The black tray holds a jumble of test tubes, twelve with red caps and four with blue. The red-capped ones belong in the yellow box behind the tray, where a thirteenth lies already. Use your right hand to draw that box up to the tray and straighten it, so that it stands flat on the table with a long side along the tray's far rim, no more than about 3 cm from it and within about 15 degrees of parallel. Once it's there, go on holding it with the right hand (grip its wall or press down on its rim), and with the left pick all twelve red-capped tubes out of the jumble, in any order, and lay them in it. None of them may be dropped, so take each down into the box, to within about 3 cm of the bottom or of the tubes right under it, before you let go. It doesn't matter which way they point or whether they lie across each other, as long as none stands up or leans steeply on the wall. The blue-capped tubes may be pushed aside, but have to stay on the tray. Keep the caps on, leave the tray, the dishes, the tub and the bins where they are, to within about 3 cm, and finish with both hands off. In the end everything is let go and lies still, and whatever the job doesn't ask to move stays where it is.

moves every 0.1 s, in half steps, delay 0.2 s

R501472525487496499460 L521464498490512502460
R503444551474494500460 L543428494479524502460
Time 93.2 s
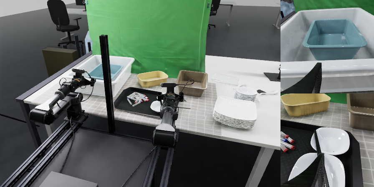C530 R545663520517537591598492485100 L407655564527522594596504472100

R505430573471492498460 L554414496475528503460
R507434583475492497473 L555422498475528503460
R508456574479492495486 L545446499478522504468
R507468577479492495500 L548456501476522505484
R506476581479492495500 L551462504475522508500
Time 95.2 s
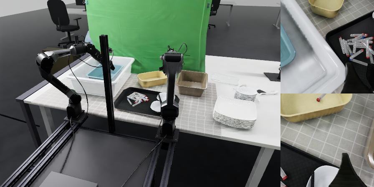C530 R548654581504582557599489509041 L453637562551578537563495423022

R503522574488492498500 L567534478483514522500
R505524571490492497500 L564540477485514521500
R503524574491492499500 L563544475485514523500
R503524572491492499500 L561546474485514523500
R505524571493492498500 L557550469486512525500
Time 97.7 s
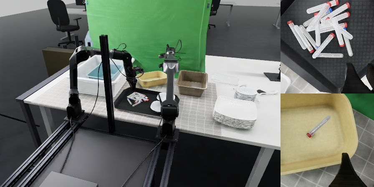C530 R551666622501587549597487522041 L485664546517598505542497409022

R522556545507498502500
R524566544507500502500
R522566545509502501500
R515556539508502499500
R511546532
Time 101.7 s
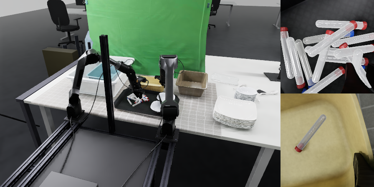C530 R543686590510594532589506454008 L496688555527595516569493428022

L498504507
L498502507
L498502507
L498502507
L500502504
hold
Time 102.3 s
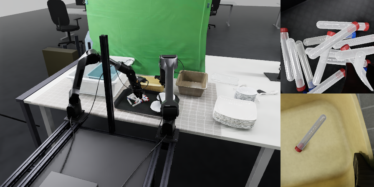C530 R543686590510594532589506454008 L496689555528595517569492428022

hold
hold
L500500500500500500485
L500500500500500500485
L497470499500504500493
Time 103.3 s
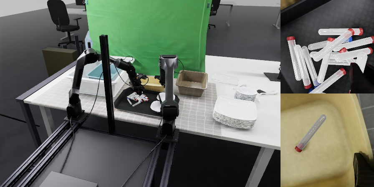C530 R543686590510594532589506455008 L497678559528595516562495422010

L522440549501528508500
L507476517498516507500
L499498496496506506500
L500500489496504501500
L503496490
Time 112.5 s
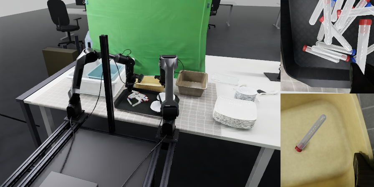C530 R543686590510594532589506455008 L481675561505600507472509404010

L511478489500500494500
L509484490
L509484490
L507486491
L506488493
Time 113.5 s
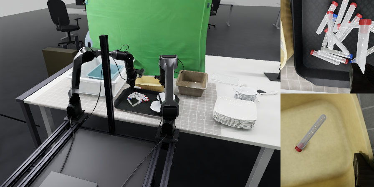C530 R543686590510594532589506455008 L484669560512599508472511405010

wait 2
L505500530500496500500
L513500559501492497500
L515502582502488499500
L507508562503492501500
L505510562501492504500
L508508570503492503500
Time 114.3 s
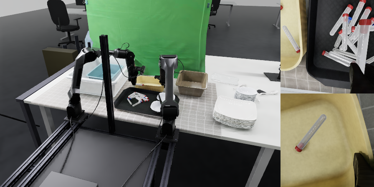C530 R543686590510594532589506455008 L487668569514598510479513403010

L512508585503492501500
L502510566503494503500
L503510568504494500500
L508508574507492497500
L513506587510490494500
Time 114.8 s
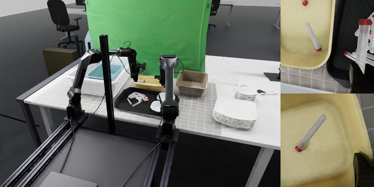C530 R543686590510594532589506455008 L490668582515598513485515402010

L503508568507492497500
L506510569509492496500
L509510578511492496500
L515512593510490494500
L512538585508488499500
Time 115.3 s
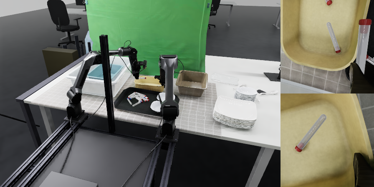C530 R543686590510594532589506455008 L493668594518597518492519402010

L506562571502486506500
L503574551499486509500
L501584536497486510500
L500588528498486507500
L501584523498488507500
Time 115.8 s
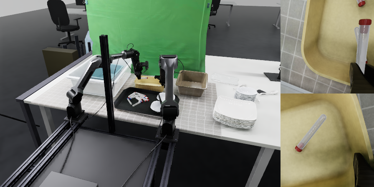C530 R543686590510594532589506455008 L496678607516597521500521402010

L503574523503492503500
L503568523504494500500
L502544521504496499514
L500530515504498500514
L491478506505508502509
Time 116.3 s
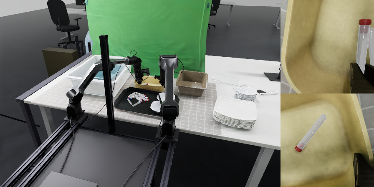C530 R543686590510594532589506455008 L497692609513597521505520402014

L488432498509516501500
L485412478512528504500
L485406463516538507500
L489440440514540514500
L495472422513542521500
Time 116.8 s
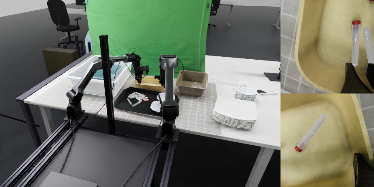C530 R543686590510594532589506455008 L496680607516596524495525403023

L499494438509530518500
L499506438507528519500
L500508434509528518500
L499508438508528516500
L503506430508530516500
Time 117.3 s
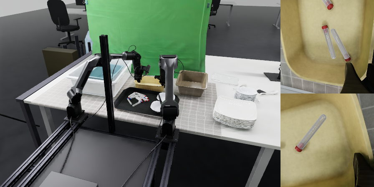C530 R543686590510594532589506455008 L495676592511596525471528408023

L504506429510532515500
L503506437510530515500
L506506433510530515500
L504506429510532515500
L502506435508528516500
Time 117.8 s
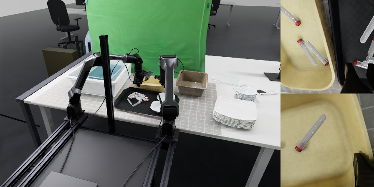C530 R543686590510594532589506455008 L496676576506596528451527417023

L501506431508530516500
L498506430509530518500
L496506435509528518500
L493524466505518517500
L490538495502510516500
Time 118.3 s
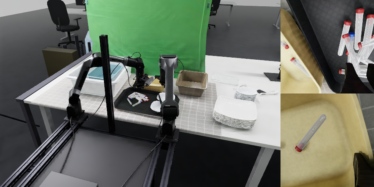C530 R543686590510594532589506455008 L499676560505595531433526430023

L488548513500504515500
L488548520500502515500
L488542520501502513500
L492534518499502509500
L493528516501502508500
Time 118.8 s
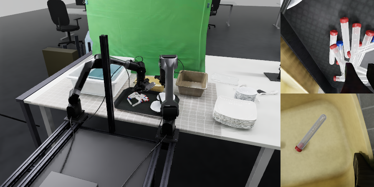C530 R543686590510594532589506455008 L498683559499595530429521433023

L496526517500502506500
L495526515500502506500
L496526517500502506500
L497522514
L498516512
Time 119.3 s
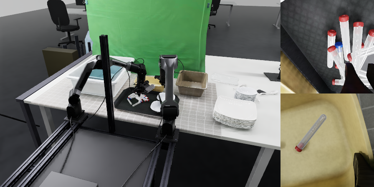C530 R543686590510594532589506455008 L497686560496595529429518432023

L499512509
L499510509
L499510509
L499510509
L499508509
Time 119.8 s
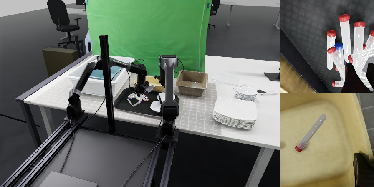C530 R543686590510594532589506455008 L497687561495595529428517432023

L498504507
L500500504
hold
hold
hold
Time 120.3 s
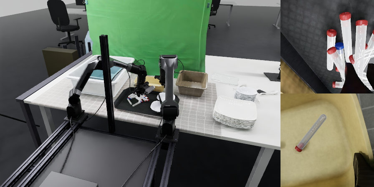C530 R543686590510594532589506455008 L496688562494595530428516433023

hold
L500500500500500500484
L500500500500500500484
L499474498494500496492
L500448494490500491500
L492426490481500484500
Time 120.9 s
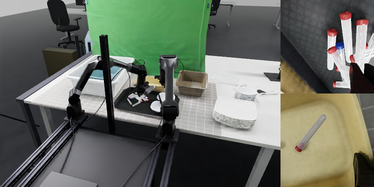C530 R543686590510594532589506455008 L496688562494595530427516433010

L485414484472498477500
L467416483466498475500
L451426480463500476500
L462456481473500485500
L480478482484500493500
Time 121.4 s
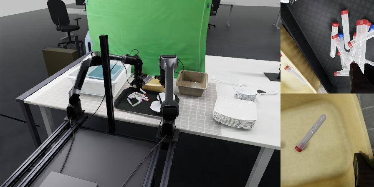C530 R543685590510594532589506455008 L493672562509599514431516430010

L492494484493500498500
L494500485
L495500487
L497498486
L498498490
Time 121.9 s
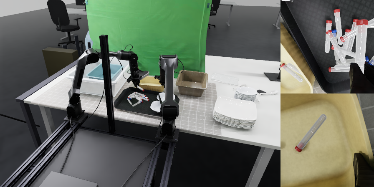C530 R543685590510594532589506455008 L491670561512599508431514429010

L499498492
L500500494
L499500496
hold
hold
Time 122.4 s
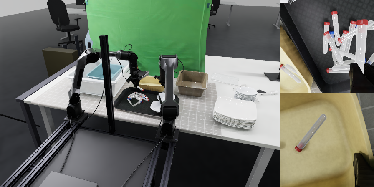C530 R543685590510594532589506455008 L491669560512599507431514429010

hold
L504504531501490497500
L508508559502480495500
L512510584503472492500
L508510570502476495500
L512510573503476492500
L515508582505474491500
L519510596506470489500
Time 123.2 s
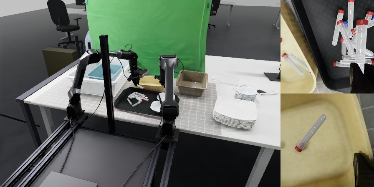C530 R543685590510594532589506455008 L491671570513599509441515421010

L513508577505476491500
L512508579505476491500
L514508585507474491500
L517510597507470491500
L509508576506476493500
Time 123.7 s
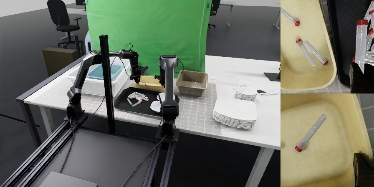C530 R543685590510594532589506455008 L494673584516598513455519413010

L507508579506476493500
L506508586506474493500
L508510596506470493500
L499510574506476498500
L498522572505474496500
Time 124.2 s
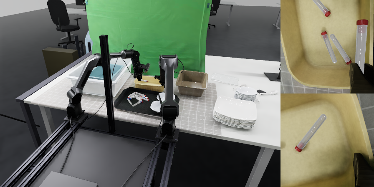C530 R543685590510594532589506455008 L498674599520596519472524407010

L502530577505470496500
L507532577506468493500
L504552565506466493500
L501568551506466493500
L506570543508470493500
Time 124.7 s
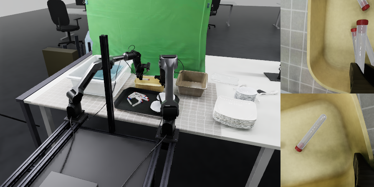C530 R543685590510594532589506455008 L499680611518595524490526404010

L508568538506476493500
L506564532506482493500
L504542526505488496514
L502522521505494496514
L495470509506498498509
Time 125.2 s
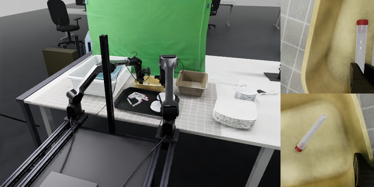C530 R543685590510594532589506455008 L500694615517595528505527404014

L489424500508502499500
L486396480508506499500
L481384462507510502500
L484420438502514506500
L489458423497516510500
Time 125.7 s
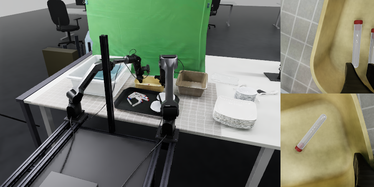C530 R543685590510594532589506455008 L498681613518594530505529405023

L490486420494516513500
L490500420493514514500
L489504418492514512500
L492504419493514509500
L494504419493514509500
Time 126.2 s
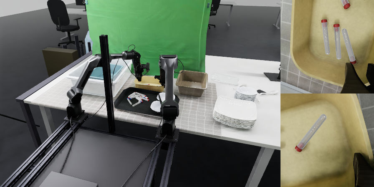C530 R543685590510594532589506455008 L496675596514596523492525403023

L496504418493512509500
L496504418493512509500
L495506416491512510500
L494510414490510508500
L494512419490510508500
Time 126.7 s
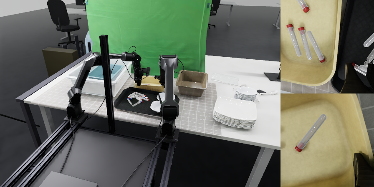C530 R543685590510594532589506455008 L495676578510598517480519404023

L496508446493506505500
L499522475496502506500
L499536498496498506500
L498544505497496508500
L498546507497498508500
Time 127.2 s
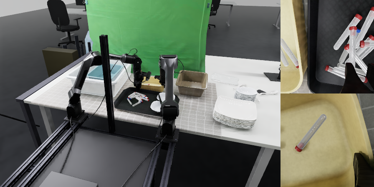C530 R543685590510594532589506455008 L495678567507599512474514404023

L498540507498498505500
L499532509498498505500
L501528508
L502528510
L504526509
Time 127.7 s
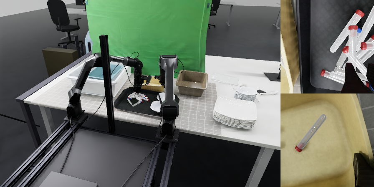C530 R543685590510594532589506455008 L493685567501600510473510404023

L506524510500498500500
L504522509
L504516509
L504510511
L504508511
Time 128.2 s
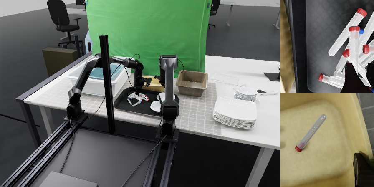C530 R543685590510594532589506455008 L493688567500600509473508404023

L504508511
L506508510
L506506509
L504502505
L503498503
L503498503
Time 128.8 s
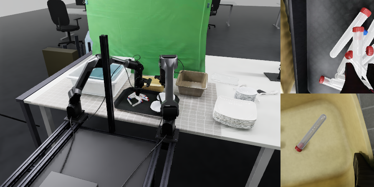C530 R543685590510594532589506455008 L494689568500600509473509404023

hold
hold
hold
hold
L498500501501500502484
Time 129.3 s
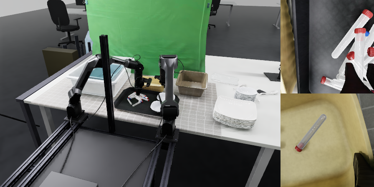C530 R543685590510594532589506455008 L494689568501600509474509404023

L498500501501500502484
L498470507502500493492
L499438513503500486500
L497408542504502473500
L498394565505502464500
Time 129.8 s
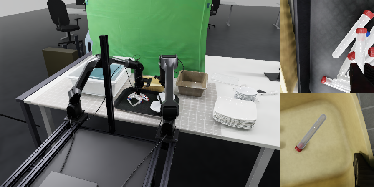C530 R543685590510594532589506455008 L494686569503599510475510404010

L497426553502502473504
L498462527501502487500
L501486504500504496500
L504492494
L504492494
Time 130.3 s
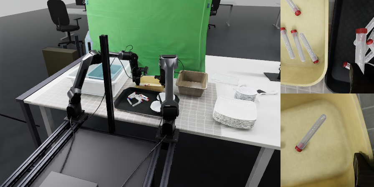C530 R543685590510594532589506455008 L494674578517598511478515404010

L505492496
L503492497
L503494497
L503494497
hold
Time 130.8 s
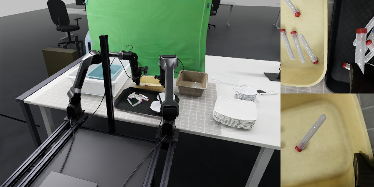C530 R543685590510594532589506455008 L494674578518598511477515404010

hold
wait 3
L501496530499492498500
L502492559499486498500
L500490582497482499500
L488500567496484501500
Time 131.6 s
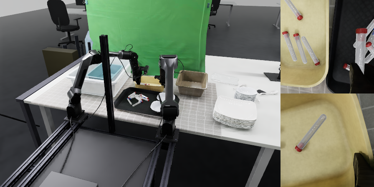C530 R543685590510594532589506455008 L496671581522597513479518404010

L485504566496484501500
L489502571499482498500
L494500584500480494500
L492504566499484496500
L490524562497480497500
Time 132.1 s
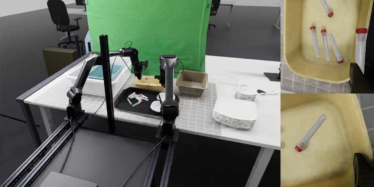C530 R543685590510594532589506455008 L497669596524596517490520402010

L495544562493474498500
L499552563493472498500
L501572545490474502500
L498586529488476507500
L500590517486478508500
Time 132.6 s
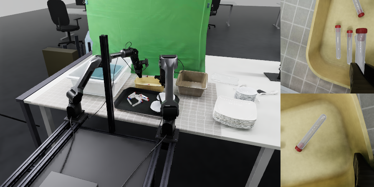C530 R543685590510594532589506455008 L498675609525595519505519402010

L499586513490480506500
L495578510493484505500
L495552510497490503514
L495532509499494503514
L486482503500492500509
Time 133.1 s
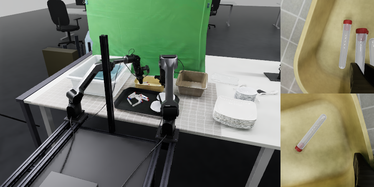C530 R543685590510594532589506455008 L499689611521596516515513402014

L481440497503490497500
L474420472502484495500
L469414448500480494500
L471448427495482498500
L477480419493484503500
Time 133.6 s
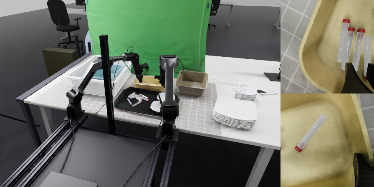C530 R543685590510594532589506455008 L497678607523596518523512403023

L481504424491486506500
L480512422490486508500
L478512423491488506500
L480510426491488506500
L480510426491488506500
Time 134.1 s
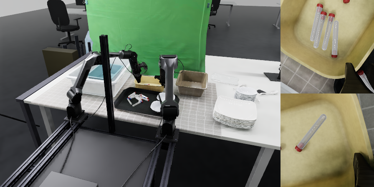C530 R543685590510594532589506455008 L493675589520597513531507405023

L481510424492486507500
L480512426492488507500
L480520426492488507500
L480528426490488506500
L479532431491488506500
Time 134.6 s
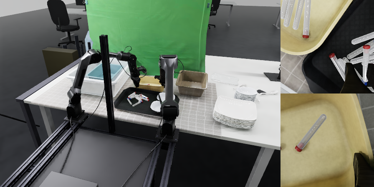C530 R543685590510594532589506455008 L490676573516598508538502407023

L488544459495490504500
L496548484497494503500
L502548499
L500548504
L499546503
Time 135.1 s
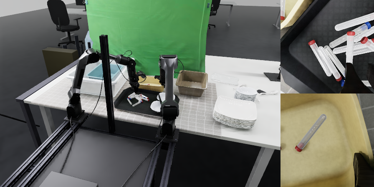C530 R543685590510594532589506455008 L489682565514599506542500409023

L496540501
L496536501
L494534500
L494534500
L494534500
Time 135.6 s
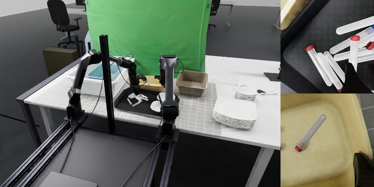C530 R543685590510594532589506455008 L489688565514599506542500409023

L494528500
L494522500
L494518500
L491518499
L491516499
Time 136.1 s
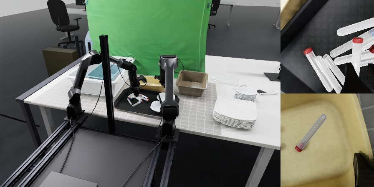C530 R543685590510594532589506455008 L490690565514599506542500409023

L491516499
L494512500
L496508501
L496504501
hold
